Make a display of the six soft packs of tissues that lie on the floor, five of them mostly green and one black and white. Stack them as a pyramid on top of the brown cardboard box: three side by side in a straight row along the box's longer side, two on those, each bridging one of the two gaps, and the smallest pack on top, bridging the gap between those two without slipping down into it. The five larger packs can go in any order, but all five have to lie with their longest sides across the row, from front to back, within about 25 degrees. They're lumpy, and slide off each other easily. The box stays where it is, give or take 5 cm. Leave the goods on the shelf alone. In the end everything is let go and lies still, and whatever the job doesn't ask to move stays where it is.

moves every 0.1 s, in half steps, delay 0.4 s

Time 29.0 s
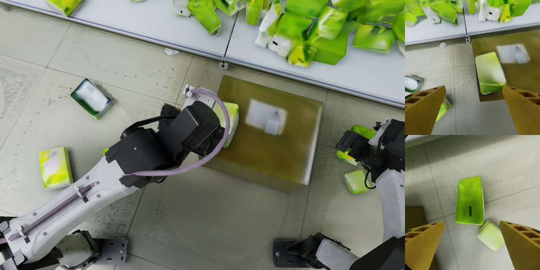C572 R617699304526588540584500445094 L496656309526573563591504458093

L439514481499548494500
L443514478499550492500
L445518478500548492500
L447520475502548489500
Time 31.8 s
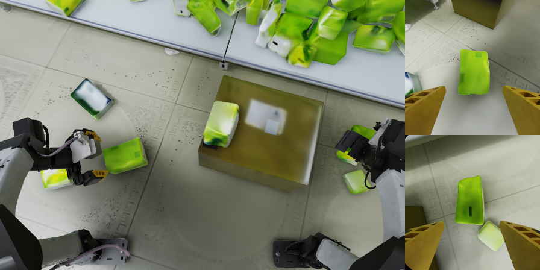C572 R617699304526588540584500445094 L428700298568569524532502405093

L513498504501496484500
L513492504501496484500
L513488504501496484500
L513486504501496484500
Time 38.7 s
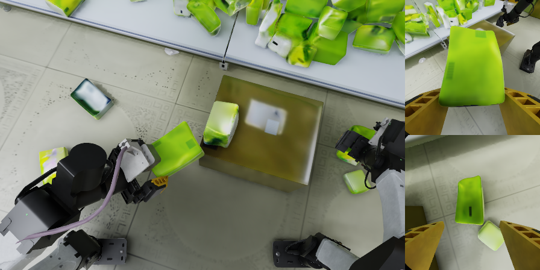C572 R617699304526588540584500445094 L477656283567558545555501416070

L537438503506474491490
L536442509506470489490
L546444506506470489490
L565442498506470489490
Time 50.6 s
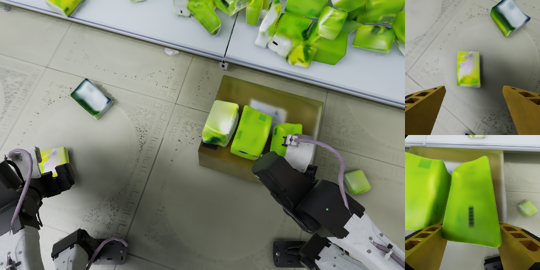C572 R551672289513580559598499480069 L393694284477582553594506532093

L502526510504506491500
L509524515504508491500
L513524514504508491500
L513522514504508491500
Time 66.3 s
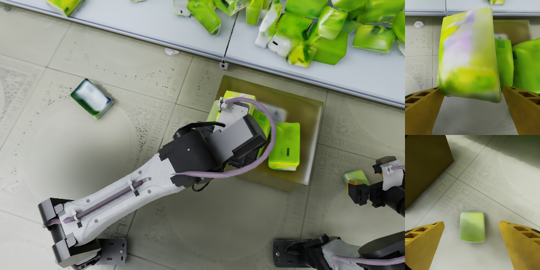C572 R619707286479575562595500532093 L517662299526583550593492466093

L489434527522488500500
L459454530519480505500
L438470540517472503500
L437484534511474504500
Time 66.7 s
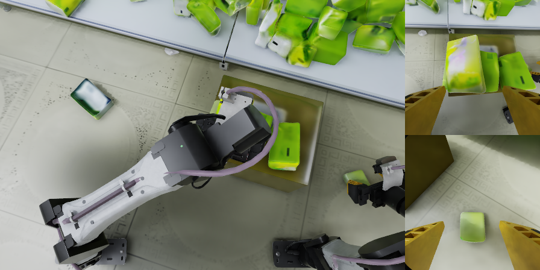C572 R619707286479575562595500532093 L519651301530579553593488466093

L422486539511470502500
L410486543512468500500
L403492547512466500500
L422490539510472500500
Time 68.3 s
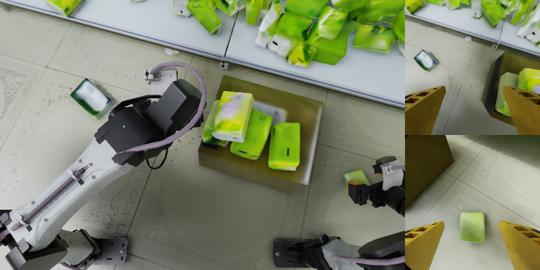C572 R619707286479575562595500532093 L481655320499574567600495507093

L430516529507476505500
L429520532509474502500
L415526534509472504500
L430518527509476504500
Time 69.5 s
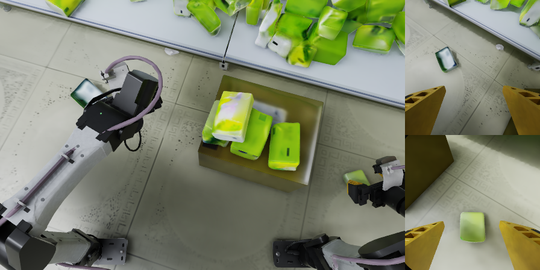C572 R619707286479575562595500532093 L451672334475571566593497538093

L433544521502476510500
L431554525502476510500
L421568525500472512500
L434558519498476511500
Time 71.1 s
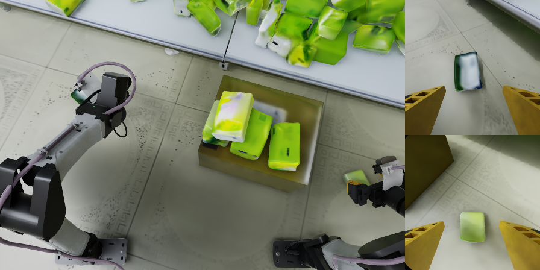C572 R619707286479575562595500532093 L420698346447563557572498569093

L479528496500490508500
L479528496497490507500
L481528495497492507500
L481528495497492507500
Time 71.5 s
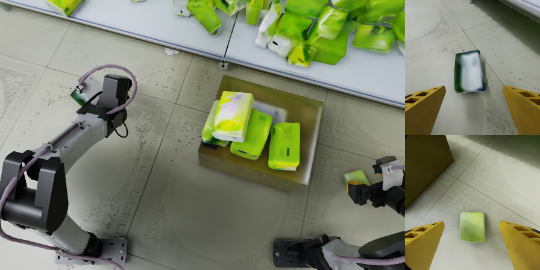C572 R619707286479575562595500532093 L418702347446563555571499571093

L481524495497492507500
L481520495497492507500
L481516497499492506500
L481514497499492506500
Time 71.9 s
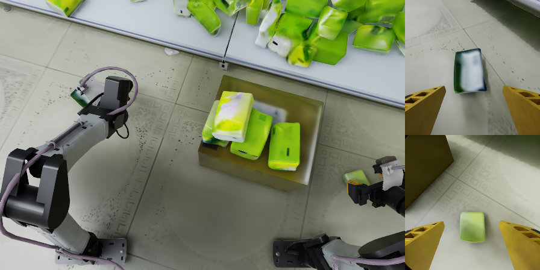C572 R619707286479575562595500532093 L418704347445563555570499571093

L481516495497492507500
L481516495497492507500
L485512497499494506500
L489504498
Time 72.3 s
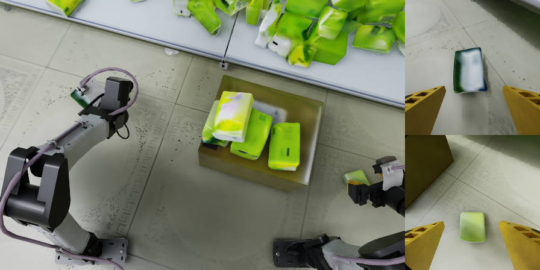C572 R619707286479575562595500532093 L418705347445563555570499571093

L496500499
hold
hold
hold
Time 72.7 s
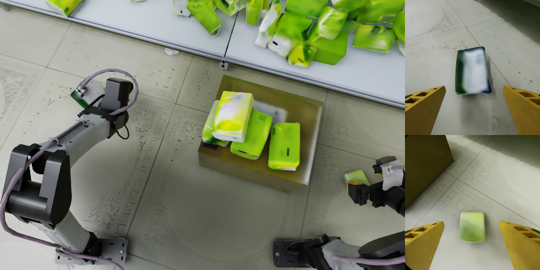C572 R619707286479575562595500532093 L416707346442562553568501573093

hold
L498516502500500502500
L495532505503498504500
L493556503503498507500
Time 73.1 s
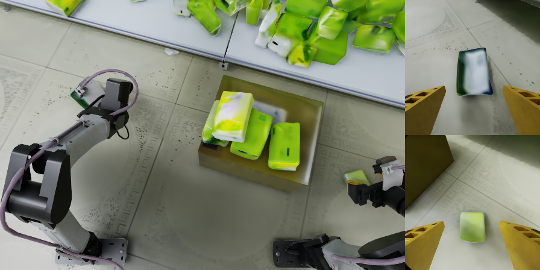C572 R619707286479575562595500532093 L416707346441561553568502574093

L488570502504498511500
L487562498502500512500
L489548494498500513500
L491526498498502511500
L494514501500502508500
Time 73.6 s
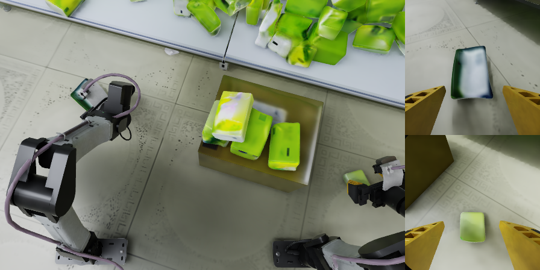C572 R619707286479575562595500532093 L415713348440558555567498575093

L496508499497502507500
L498504498497502505500
hold
hold
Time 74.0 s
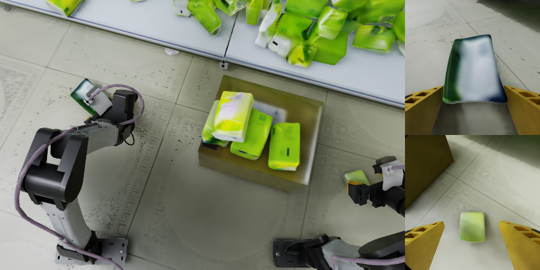C572 R619707286479575562595500532093 L414721348437554556566499575093

hold
L500502500
hold
hold
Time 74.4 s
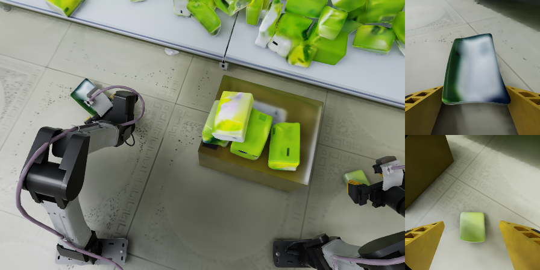C572 R619707286479575562595500532093 L413721348436553556566500575093

L500500500498500500460
L500498500498500500460
L500498500500500500460
L500498500500500500460
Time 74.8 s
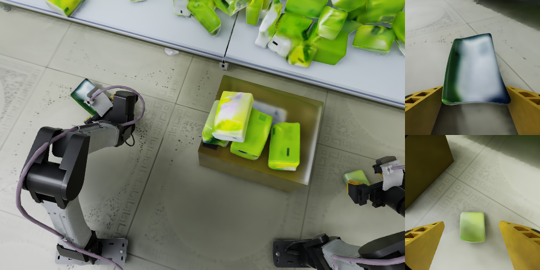C572 R619707286479575562595500532093 L413721348436553556567501575093

L496488503503500506460
L493480507508500509460
L500456500508506509490
L509436492505510507490
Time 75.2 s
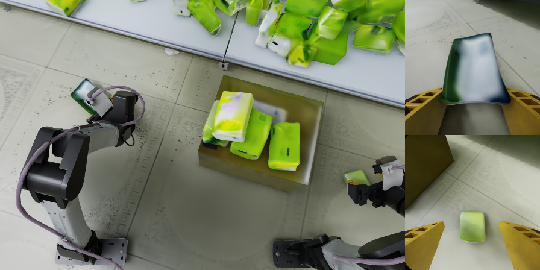C572 R619707286479575562595500532093 L413722348436553556567501574076

L523414483507516505490
L540390484511518502490
L550386482512520498490
L549410489511518496490
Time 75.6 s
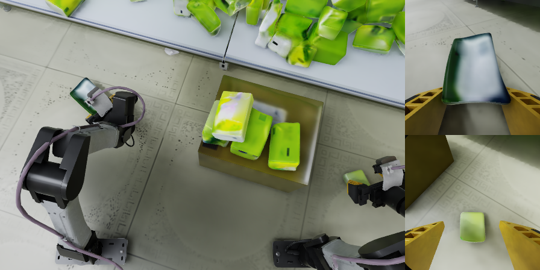C572 R619707286479575562595500532093 L413721348436551557568503573076

L550418484511518496490
L555422477507518495490
L563414470507522495490
L554420484513518492490
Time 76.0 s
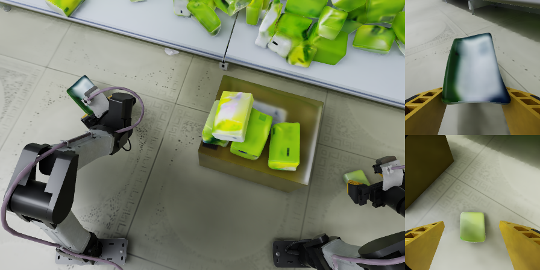C572 R619707286479575562595500532093 L416709343438549562573505569076

L554422482513516492490
L556428473509516494490
L567418469511518492490
L553422480515514491490
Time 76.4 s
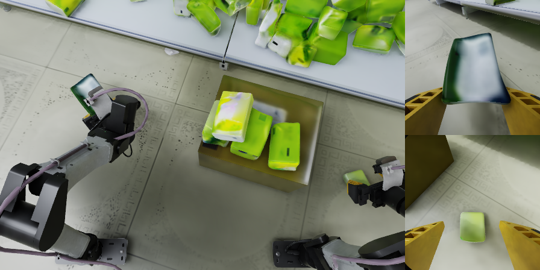C572 R619707286479575562595500532093 L422701339444550566578506562076

L553418480514512489490
L556416475514512489490
L568402473516514487490
L557400489524510485490
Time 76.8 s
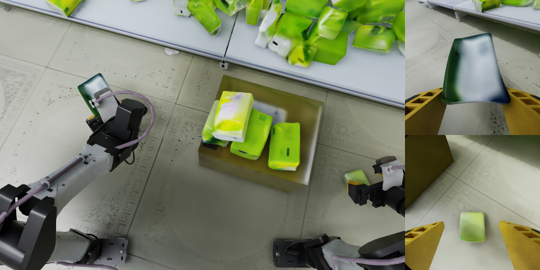C572 R619707286479575562595500532093 L430694334450551570583508555076

L555398488524508485490
L557402479518510486490
L568396471518512486490
L556402483521508484490
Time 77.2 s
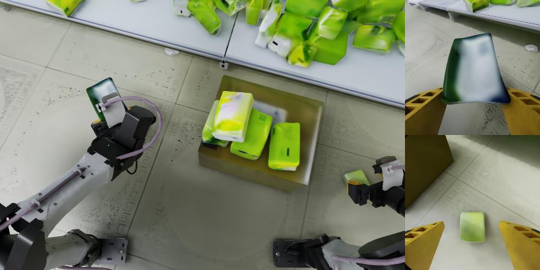C572 R619707286479575562595500532093 L438689327455553572588510547076

L553404480523508483490
L554406474519508484490
L565400465517512484490
L553406478519506482490
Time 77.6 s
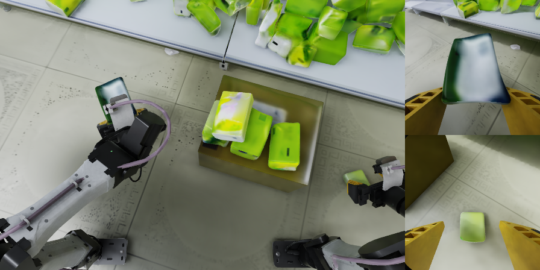C572 R619707286479575562595500532093 L446681323461554575591510540076

L552408476519506482490
L553410470517508483490
L566406463517510483490
L552418472517506483490
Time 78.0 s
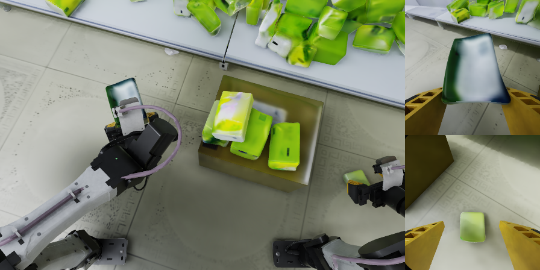C572 R619707286479575562595500532093 L455674318467553578594510533076

L552420474517506483490
L555426469513508485490
L568424463513512485490
L556434473513508485490
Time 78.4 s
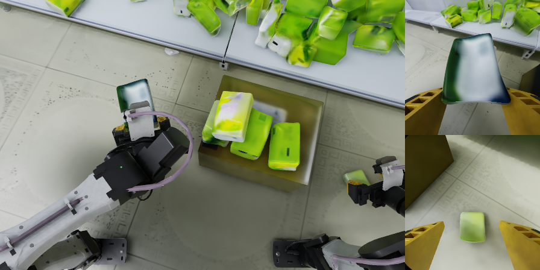C572 R619707286479575562595500532093 L463666312474553581596508526076

L554436472512506486490
L559436467510508488490
L572430460512512486490
L556438471511508484490
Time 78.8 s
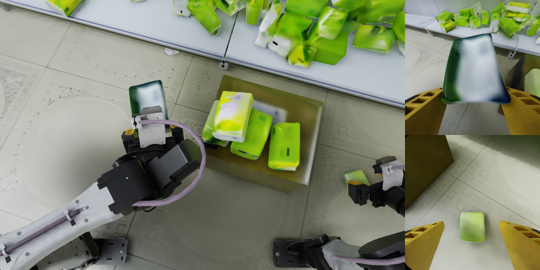C572 R619707286479575562595500532093 L472659306481552584598506519076

L554440472511508484490
L557440467510508486490
L571436458510512486490
L555446467510508486490
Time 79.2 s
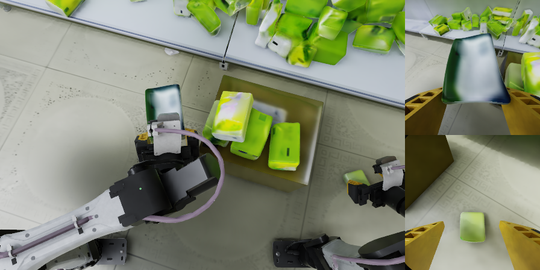C572 R619707286479575562595500532093 L482653301487551585599506512076

L555448467509508484490
L558446465510510486490
L573442458510514486490
L555450467510510486490
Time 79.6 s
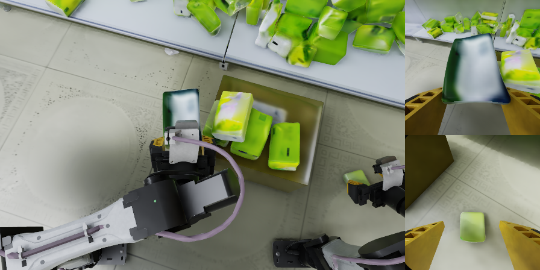C572 R619707286479575562595500532093 L491648295494551586600505504076

L555454467508510486490
L560454464508512488490
L573452458510516486490
L556462465508512488490
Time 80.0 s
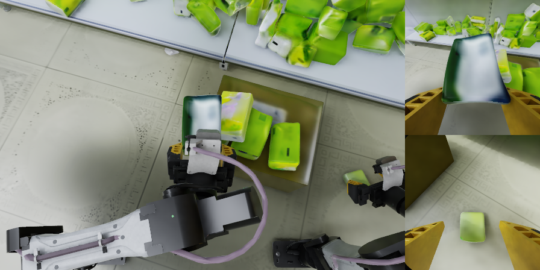C572 R619707286479575562595500532093 L502644290501550587600504497076

L555466469506512491490
L565468467508514490490
L576470461509518492490
L559474467507514493490
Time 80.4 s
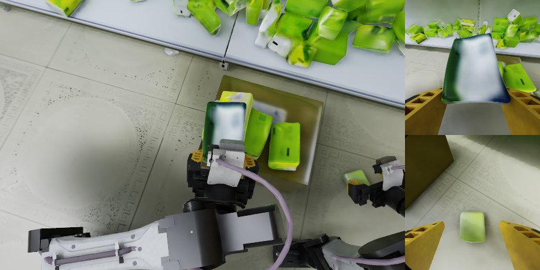C572 R619707286479575562595500532093 L512641284509548587599501489076

L559486477507514493490
L566494483506514489490
L576504482505518493490
L555506479502516500490
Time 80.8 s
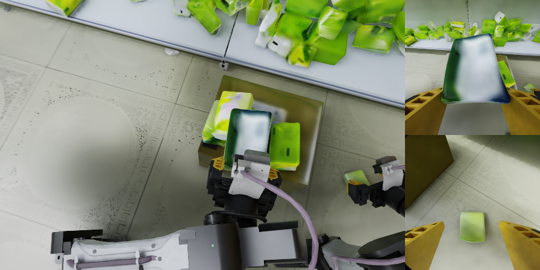C572 R619707286479575562595500532093 L523641280516547587598501482076

R500508500 L542522494498514500490
R502518498 L537528511493510495490
R499526496 L531542523489510498490
R495526495 L518536521490508500490
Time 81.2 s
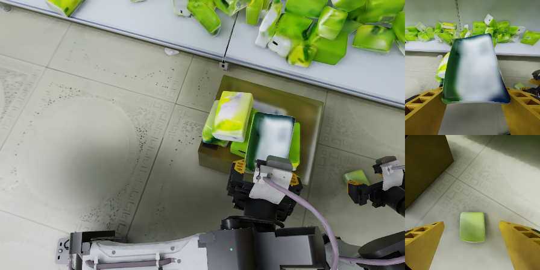C572 R619707286479575562595500532093 L533643279522544587597497477076

R495536495 L507536527490504502490
R495544497 L503530526492504501490
R493550495499500504500 L501526526492504500490
R491542496 L498518523494502499490
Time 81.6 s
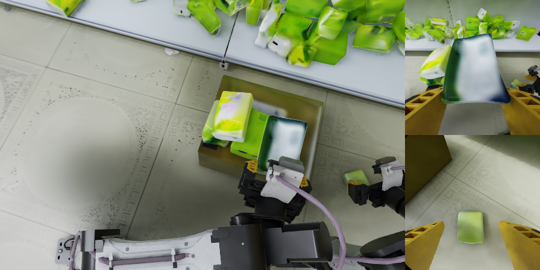C572 R620708286480575563595498532093 L540650280527546584596497471076

R493532495 L497506517495504497490
R493526497 L500498512497504494490
R493522497 L498496509497504494490
R493522497 L496488509499502492490
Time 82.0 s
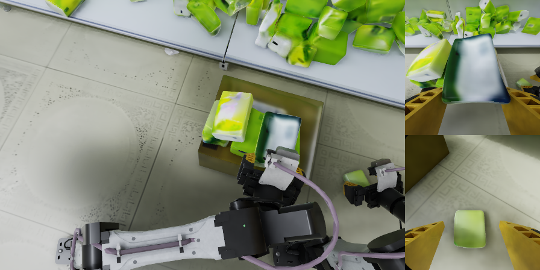C572 R620714286481575563595498531093 L540657286525550583596499472076

R493520497 L496484509499502492490
R493520497 L494484509499502492490
R493522497 L492486510499504494490
R493518497 L491484506499504494490
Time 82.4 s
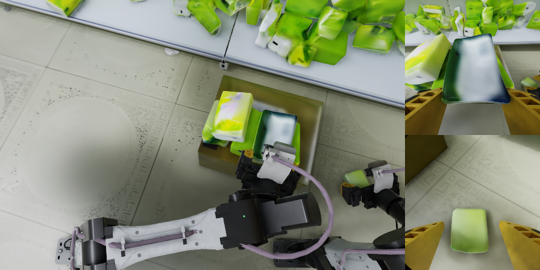C572 R620718286481575563595498531093 L540661289525552582596500471076

R491512498 L492482500497504496490
R493508497 L493482497497504496490
R495506497 L495480495497504494490
R495506497 L493480495497504494490
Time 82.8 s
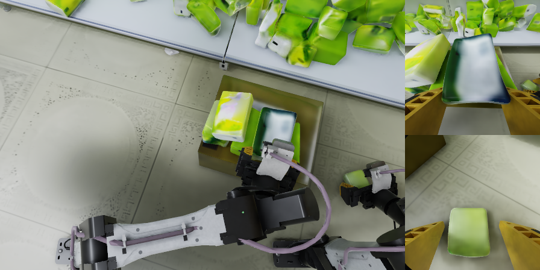C572 R620720286481575563595498531093 L540662291525551582596498472076

R495506497 L493480495497504494490
R494506499 L495480495497504494490
R496504499 L499482496499502494490
L499482496
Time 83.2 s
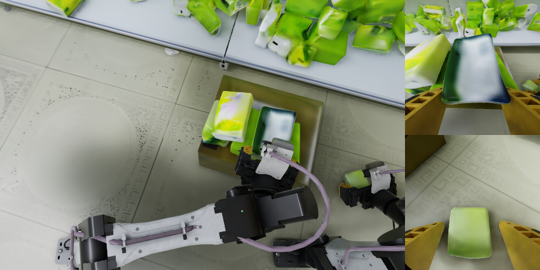C572 R620720286480575563595499531093 L540663291525551582596499472076

L499484496
L498486498
L498490498
L500492500
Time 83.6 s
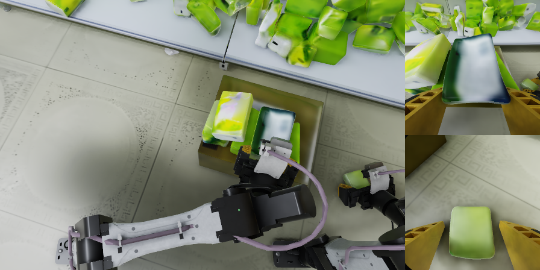C572 R620721285479575562595500531093 L539662291526552581596498470076

hold
hold
hold
L500504500504500499490
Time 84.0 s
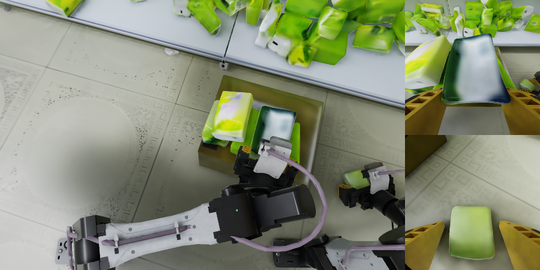C572 R619721285479575562595500532093 L539661291527552581595496470076

L500510502506500499490
L498516500
L496518501
L496514501
L496510501
